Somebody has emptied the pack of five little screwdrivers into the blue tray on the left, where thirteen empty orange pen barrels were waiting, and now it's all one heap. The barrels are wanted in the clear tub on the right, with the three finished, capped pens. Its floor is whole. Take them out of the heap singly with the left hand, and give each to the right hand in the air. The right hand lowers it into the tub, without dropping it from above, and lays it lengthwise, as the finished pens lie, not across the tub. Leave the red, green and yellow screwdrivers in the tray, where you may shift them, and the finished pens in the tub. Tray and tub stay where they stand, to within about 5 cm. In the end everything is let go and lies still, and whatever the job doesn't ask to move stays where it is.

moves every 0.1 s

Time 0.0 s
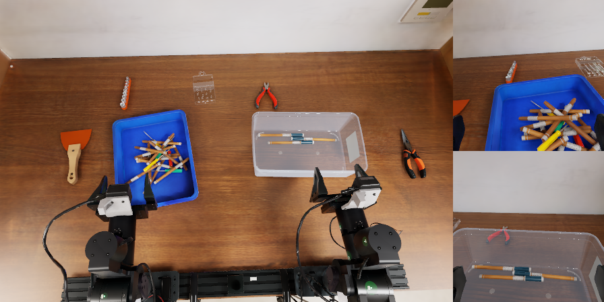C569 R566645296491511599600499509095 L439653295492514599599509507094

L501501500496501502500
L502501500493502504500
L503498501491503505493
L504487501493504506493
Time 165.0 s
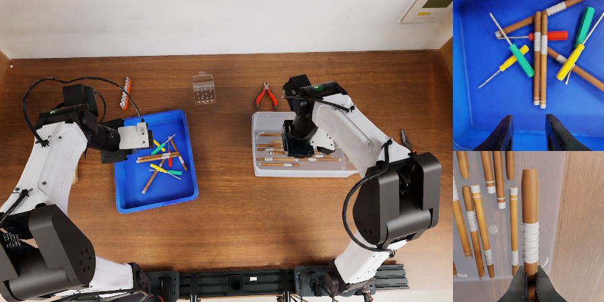C569 R545676312493599491500491400007 L437667319525594522512519403025

R477508497495503501494 L489512498496499506494
R487501500499503501494 L479523497493498512494
R493496503 L478524496492498513500
R493496503 L473526495491498516500
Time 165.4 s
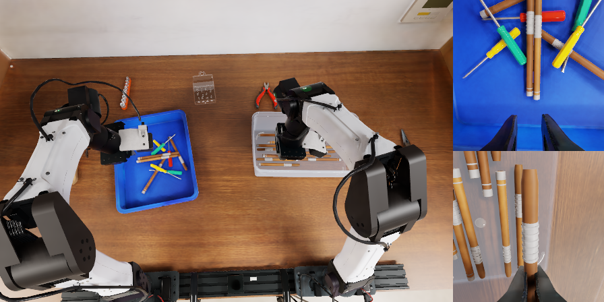C569 R542678311492599487498487401007 L433673318518597515512513402019

R493496503 L468527495491498519500
R494496503 L472522496493499517500
R496509498497500499494 L482525497493500511500
R499519495493500498494 L490526498494500505500
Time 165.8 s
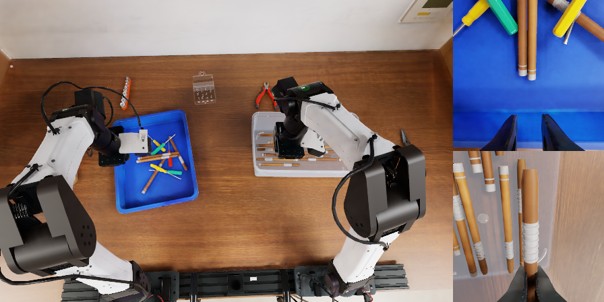C569 R541678312492599487498487401007 L427681317506600507512506401019

R501526493491500497494 L495529497493501502500
R501524493492500497494 L497525497494501501500
R501518494494500498494 L498519498496501501500
R501514495495500499494 L498515500
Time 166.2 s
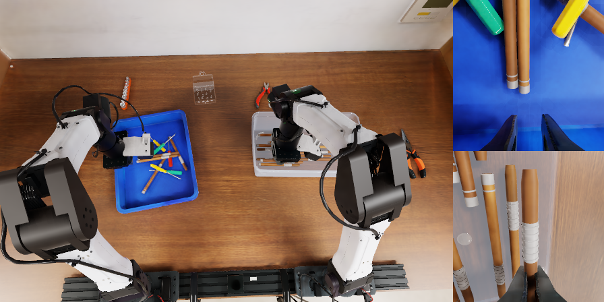C569 R541685310495598478497478402007 L427688316506600500512500401019

R501513496496500499494 L498513500498501501500
R501512496496500499494 L499512498
R501511496496500499494 L499512498
R501511496496500499494 L499511499499500501500
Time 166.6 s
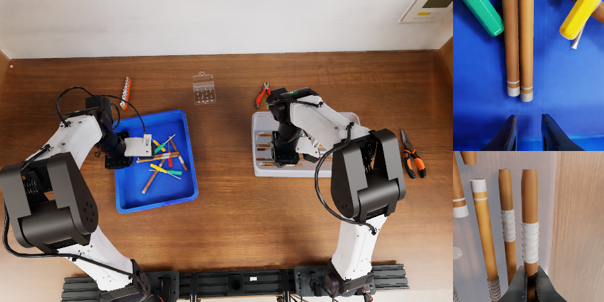C569 R542688308496597474497474403007 L427691317507600499511499401019

R501510496496500499494 L500513497498501500500
R501508497 L500512496
R501505498 L500508496
R500502499 L500505497
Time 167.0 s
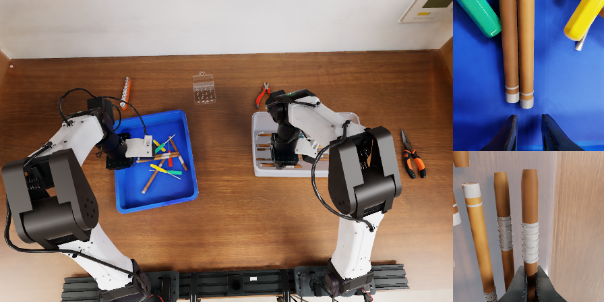C569 R542690308497596472497472404007 L427693317507600498511497401019

R500502499 L500504497
R500502499 L500504497
R500502499 L500504497
L500504496
L500504495
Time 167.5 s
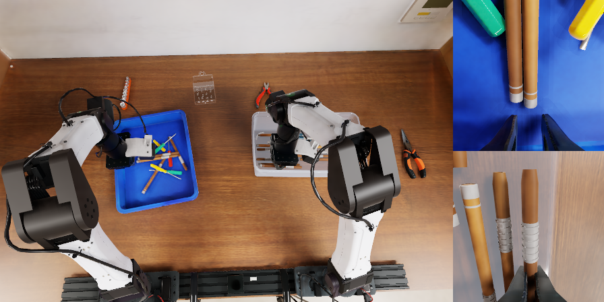C569 R542691308497596472497472404007 L427693317507600499511498401019

L501504495
L500503496
L500502497
L500501498
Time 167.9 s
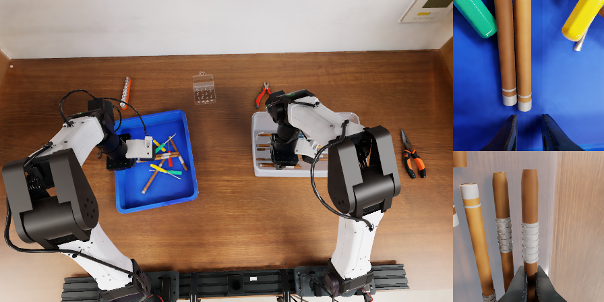C569 R542691308497596472497472404007 L427694316507600498511497401019

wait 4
L500501500
L500501500500499501500
L504501501500499498500
L508501501500499495500
L511501502501499493500
L514501502501499492500
L517501503501499490500
L520501503501499488500
L522501503501499487500
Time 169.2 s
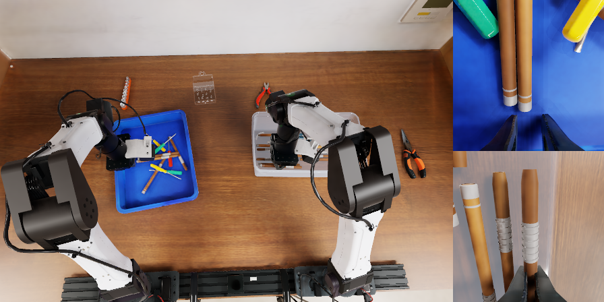C569 R542691308497596472497472404007 L427694316510600499512498401019

L523501503501499486500
L522501503501500488500
L521501503501500489500
L519501503501500490500
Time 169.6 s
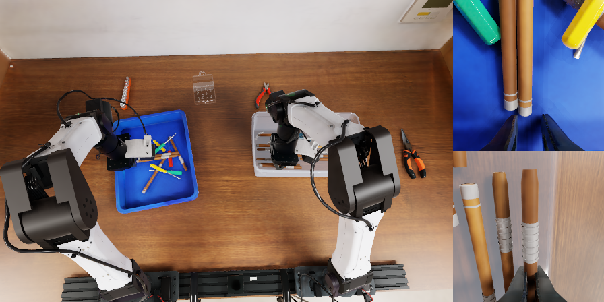C569 R542691308497596472497472404007 L428694316512599499512498401019

L519501503501500490500
L519501503500500490500
L518501503500500491500
L517501503501500491500
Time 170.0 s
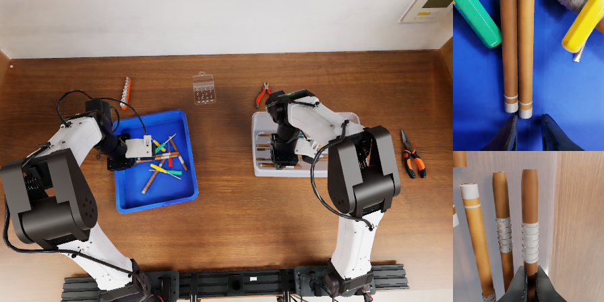C569 R542691308497596472497471404007 L429694317513599499513498401019

L517501503500501491500
L516501502500501492500
L516501502500501492500
L515501503501501493500
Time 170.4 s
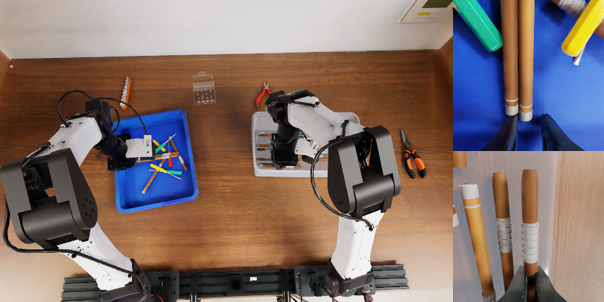C569 R542691308497596472497471404007 L429694317515599500513498401019

L514501503501501493500
L514501502500501493500
L513501502500501494500
L513501502500501494500
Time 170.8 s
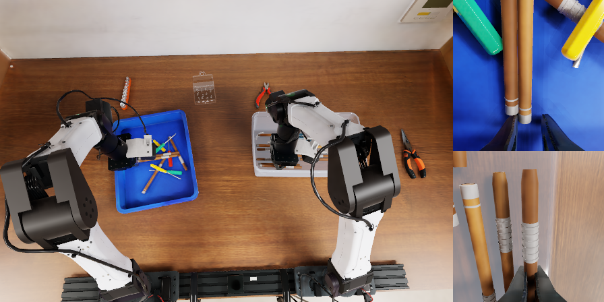C569 R542691308497596472497471404007 L430694317516599500513498401019

L513501502500501494500
L511501502500501495500
L511501502500501495500
L510501502500501495500
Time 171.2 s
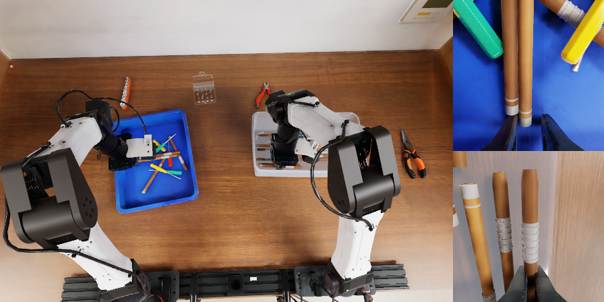C569 R542691308497596472497471404007 L430694317517599500513498401019

L510501501500501496500
L509501501500501496500
L509501501500501496500
L508501501500501497500
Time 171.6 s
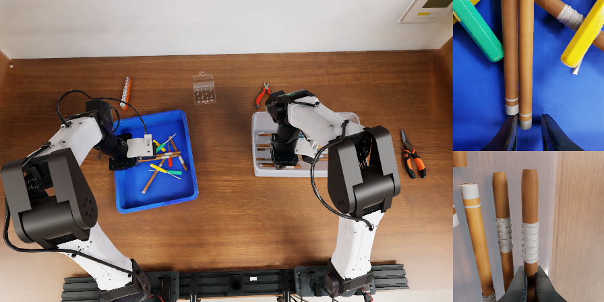C569 R542691308497596472497471404007 L431694317518598500513498401019

L508501501499501497500
L507501501
L506501502
L506501502
L506501502
L506501502
L506501502
L506501502
L506501502
L506501502
L506501502
L507500502
L507500503501501497500
L507500502
L507500502
R500500500500500500514 L508500501500501497482
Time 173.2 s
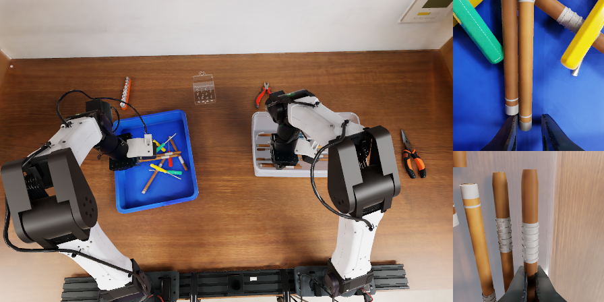C569 R542691308497596472497471404008 L431694317519598501513498401013

R501500500500500500512 L508500501500501497482
R501500500500500500508 L506500500499501498494
L504500499499500499494
L503500499499500500494
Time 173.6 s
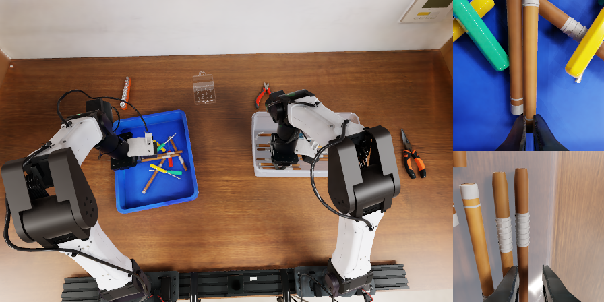C569 R542691308497596472497471404018 L432694318521598502512499401007

L503500499
R500493502503500501500 L502496500500500500494
R499485504505500502500 L502493500501501501494
R497467509511500504500 L502483501503501501494
R496448514518500506500 L501473503506501502494
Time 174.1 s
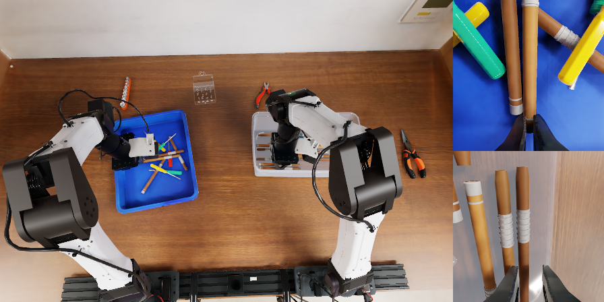C569 R541688309496597475497475403018 L435694317523597500511497401007

R495432515524499507500 L500462505509499503494
R495427512525499508500 L495451507512497506494
R492440504524496507500 L500448505510494505494
R488453499522494506500 L505451502507492504494
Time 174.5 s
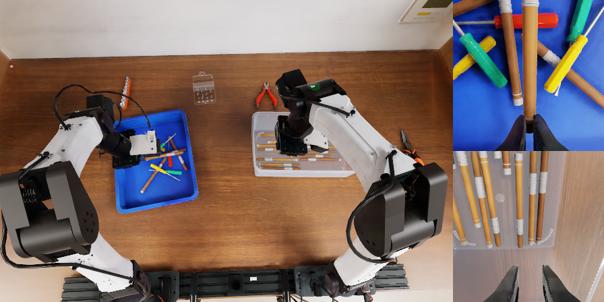C569 R539667313488599502499502400018 L438685316525597503512500401007

R481471490520490504505 L512459498503489502494
R479483487519488503505 L517462498501486502494
R478490484518486501506 L521463497500484501494
R480492484519485500500 L523463497499482500494
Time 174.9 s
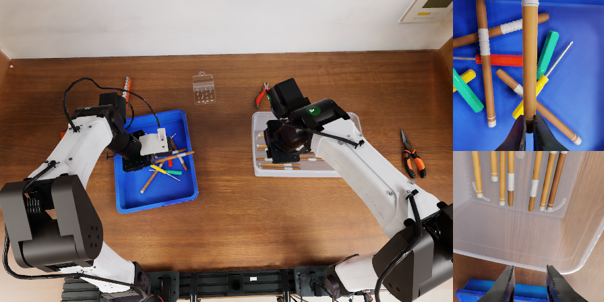C569 R529661311480596521511523403024 L448679311528596497520491403007

R480492484520485500505 L523463497498481499494
R481492484520485499500 L524463498498481499494
R481492485520485499505 L525463500499481499494
R481492486521486499500 L525462501500481499494
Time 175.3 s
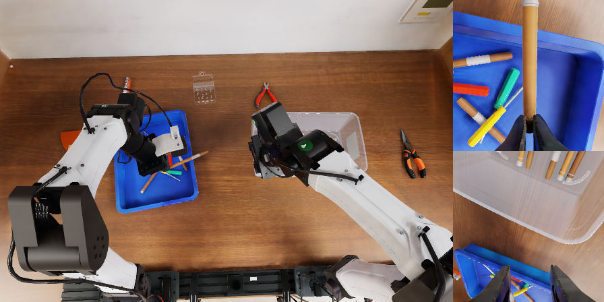C569 R519659308472589537526544414030 L460674304533594488533476409007

R482493486521486498506 L526461501500481498494
R482493486521486498500 L527461501500481498494
R483493487521486498505 L528462500500481497494
R483493487521486498500 L528462499500481497494
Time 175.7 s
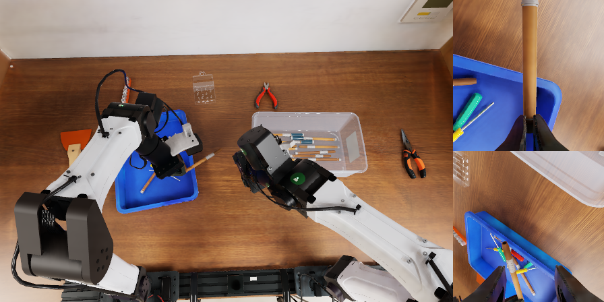C569 R509657304463579549537561430037 L472669299538591482545465418007

R483493487522486498505 L525464500500482497494
R483493487522487498500 L522465501501483498494
R484494489522488498505 L514469505503486499494
R484495491521488498500 L508471507505489500494
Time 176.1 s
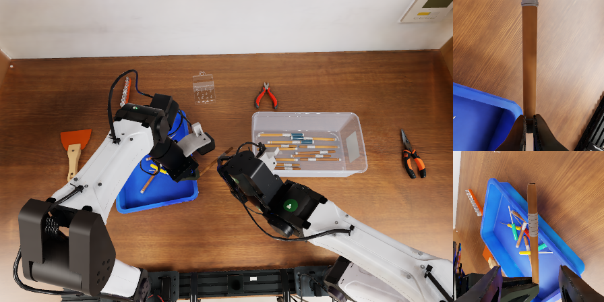C569 R499655301452565559544576452043 L481665295543588479553456427007

R486499499519491499500 L501475510507492500494
R487503505516494499500 L497476512509494501494
R495507505511497497500 L495477512510496501494
R498515506506499496500 L494478513511497502494
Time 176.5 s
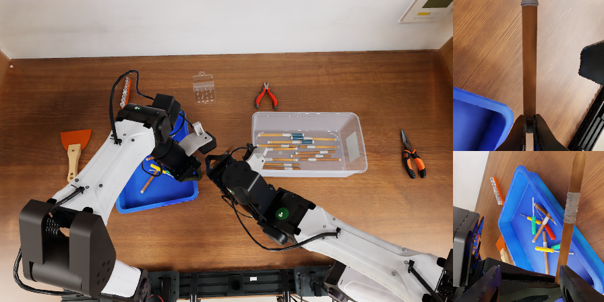C569 R492654302445554564544584467043 L482665294545587479556454431007

R499513508505501498500 L493478513511498502494
R499511509504501499500 L493478512511498502494
R501512507503501498500 L493482511510499502494
R502510507503502498500 L493491507506499503494
